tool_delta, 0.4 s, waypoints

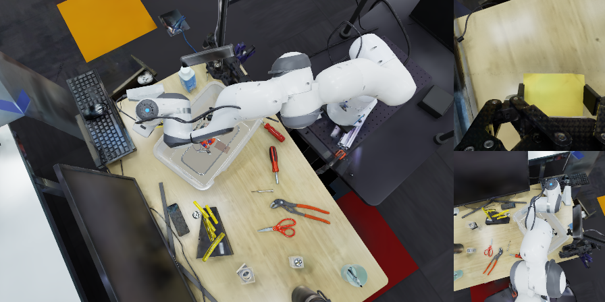R -296 1176 496, -15 93 33, 97 8 24, 74. Camera 1252, 0 96 28, 100 0 0

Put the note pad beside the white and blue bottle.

R502535541491493505460
